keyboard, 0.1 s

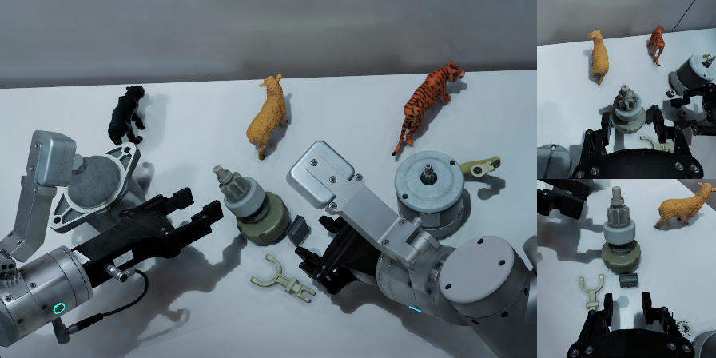R -99 682 284, -61 62 49, 63 0 78, 34. L -225 634 313, 67 43 61, 74 -40 -54, 49. Camera 735, -20 87 46, 98 22 0

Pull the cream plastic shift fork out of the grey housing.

R> w1
